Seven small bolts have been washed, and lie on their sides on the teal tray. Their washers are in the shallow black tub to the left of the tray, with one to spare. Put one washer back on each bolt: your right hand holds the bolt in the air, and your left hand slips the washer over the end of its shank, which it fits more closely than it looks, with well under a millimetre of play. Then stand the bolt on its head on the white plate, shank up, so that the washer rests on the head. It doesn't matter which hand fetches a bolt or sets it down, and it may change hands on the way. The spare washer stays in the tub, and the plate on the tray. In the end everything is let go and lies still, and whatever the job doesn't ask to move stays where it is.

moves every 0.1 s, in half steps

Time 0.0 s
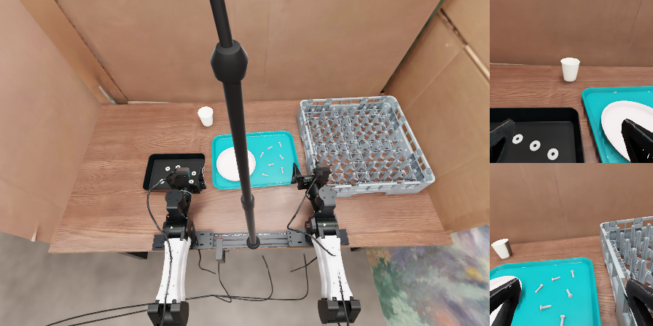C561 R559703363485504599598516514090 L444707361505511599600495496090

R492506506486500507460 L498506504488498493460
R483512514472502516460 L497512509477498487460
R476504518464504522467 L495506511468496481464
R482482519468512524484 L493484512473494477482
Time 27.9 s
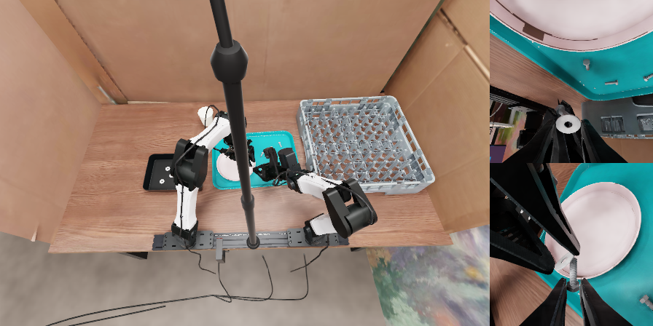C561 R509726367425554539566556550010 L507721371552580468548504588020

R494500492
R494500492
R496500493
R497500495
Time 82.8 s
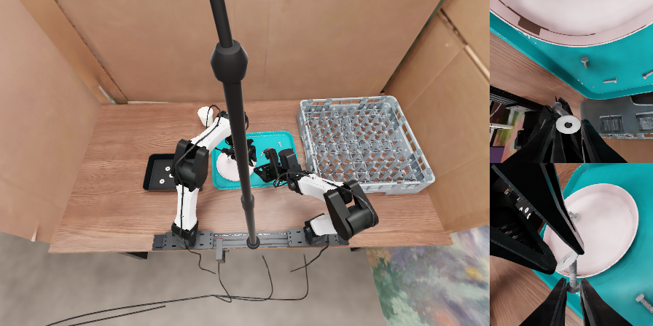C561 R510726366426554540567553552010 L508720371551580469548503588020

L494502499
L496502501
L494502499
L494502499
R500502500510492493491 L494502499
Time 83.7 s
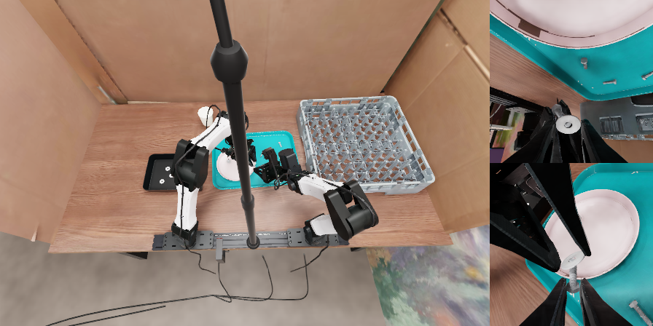C561 R510726367426554541566543562010 L508720372551581470548503588020

R500502500537474480491
R499500498537472480491
R498500497537470480491
R496498498534472482491
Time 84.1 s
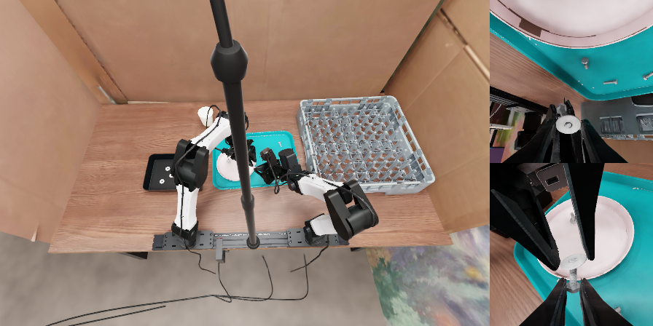C561 R510726368428554543563525574010 L508720371551580469548503588020

R497496499532476483491
R498496504532478483491
R500494507534480482491 L497498502
R501490512537480483491 L498496504
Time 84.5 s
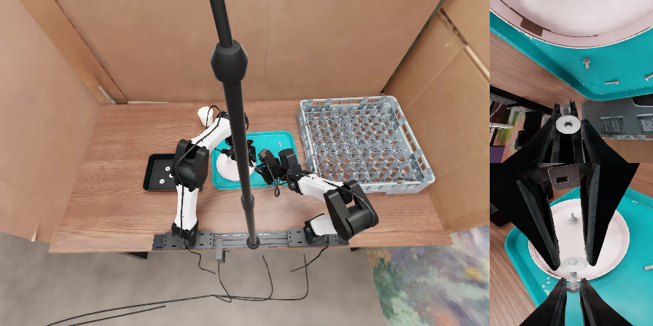C561 R511726368429554544557509581010 L508721371551580469548504588020

R500488514538482482491 L499496503
R501490512527486487491 L498496504
R501494509518492490491 L498498504
R500496507511496495491 L498498504
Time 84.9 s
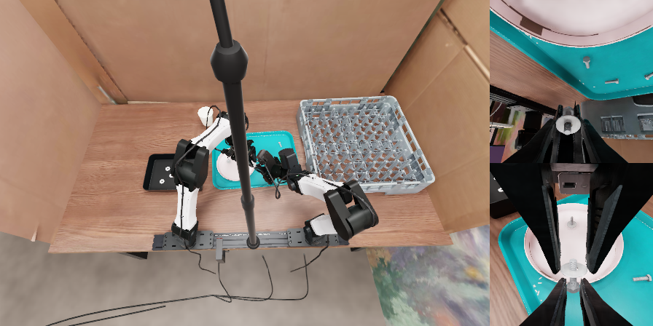C561 R511725370429553546552497585010 L508720371551580469548504588020

R500496507509496496491 L498498504
R502498506508498497491 L498498504
R501498504505498497491 L497498502
R502500503 L497498502
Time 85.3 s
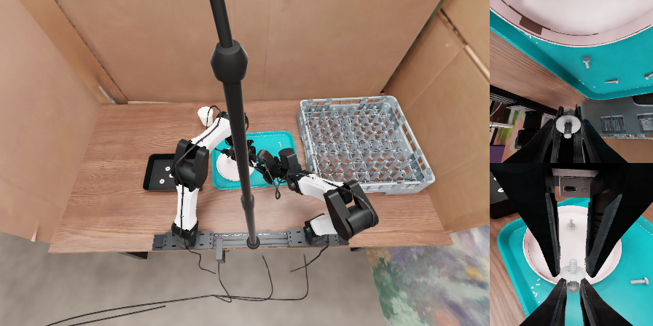C561 R511725370428552547552495585010 L509720371551580469548504588020

L497498502
L497498502
L497498502
L497498502
L497498502
L497498502
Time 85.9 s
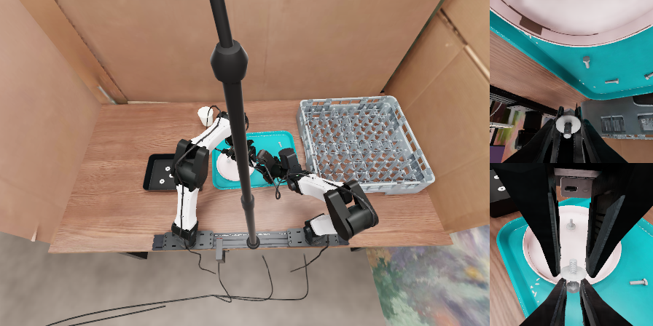C561 R511725370428552547551493586010 L509720371551580469548504588020

hold
hold
L498498501501500502514
L498498501501500502506
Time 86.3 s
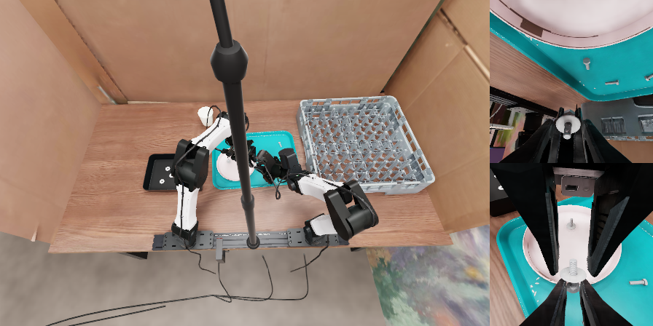C561 R511725370428552546551493586010 L508721371549581469548504588026

L501496502
R499498503 L506492498
R499498503 L508490497497500492500
R499498503 L509488496497500492500
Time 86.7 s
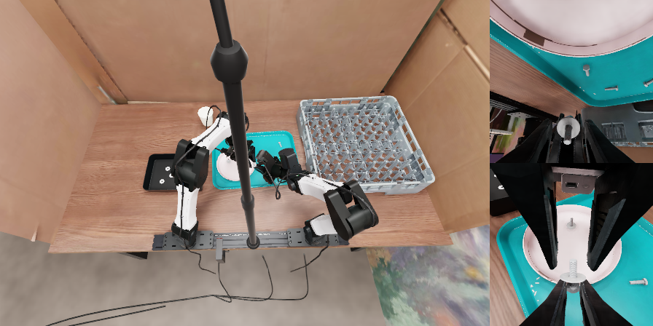C561 R511725370428552546551493586010 L507722371547583470548504588026

R499498503 L509488496497500492500
R499498503 L513486494497500492500
R501498504 L516484494497500492500
R501498504 L516484494497500492500
R499498503 L514484496497500492500
L512484497497500492474
R499498503 L512484497497498492474
R499498503 L514484496497498492493
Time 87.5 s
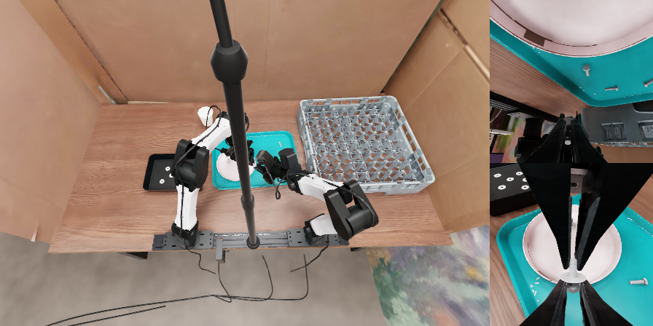C561 R511725370428552546551493586010 L507722371547583470548504588003

R499498503 L514484496497500492500
R499498503 L514484496497500492500
L514484496497500492500
L512484497497500492497
R499498503 L514484496497500492497
L513484498499500491497
L513484498499500491497
L513484498497500492497
L512484497497500492497
L513484498499500491497
L513484498499500491497
L513484498497500492497
L514484496497500492497
L513484498499500491497
L514484496497500492497
L514486496497500492497
R498500501500500500514 L515486497497500492497
R498498501500500500514 L514484496497500492497
R500500500500500500511 L514486496497500492498
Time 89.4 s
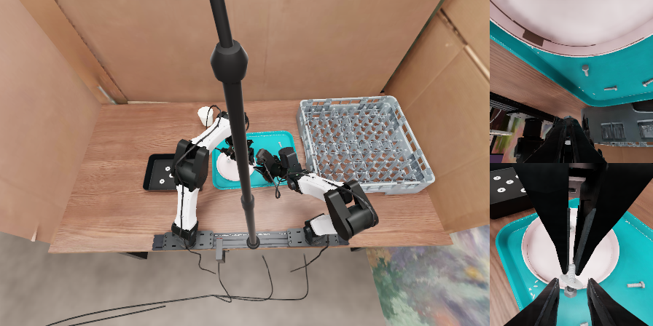C561 R510724371428551547551492586023 L507722372547583471548503588003

R503508498 L514486496497500492498
R504508495 L514486496497500492498
R502508496 L514486496497500492498
R522502483494502499511 L495482503504500502498
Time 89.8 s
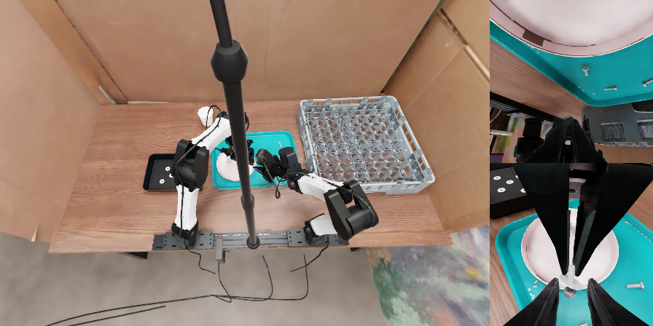C561 R511724371428552547551492586026 L507722372547583471548504588003

R543496474494502499511 L475480510512502514498
R558490483484506491505 L452490518521504527498
R565496493476506485500 L436504526526504535498
R553502515471508481500 L424516530530506540498
